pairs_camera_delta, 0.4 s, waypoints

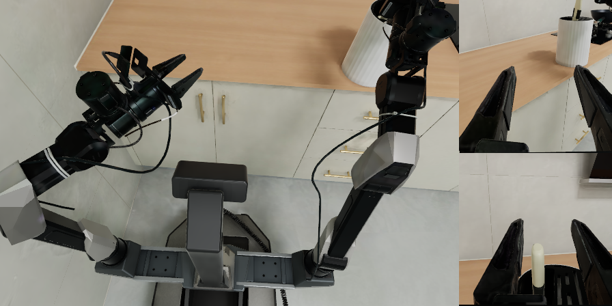R 397 -371 572, 24 -96 13, 97 22 -14, 43. L -83 -178 545, 73 -65 21, 67 63 -39, 52. Camera 797, 2 -53 -85

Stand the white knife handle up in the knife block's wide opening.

R: position x=+0 y=+0 z=+0 grip=+1 | L: position x=+0 y=+0 z=+0 grip=+1
